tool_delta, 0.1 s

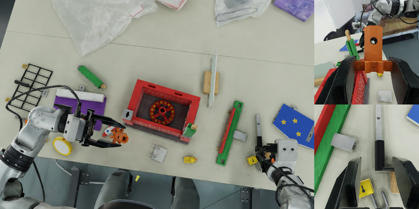R 304 788 67, -6 74 67, 100 9 -1, 35. L -87 618 82, 97 5 -23, -24 22 -95, 36. Camera 837, 0 97 24, 100 0 0

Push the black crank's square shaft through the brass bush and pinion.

R500504498498500500501 L500500500500500500464
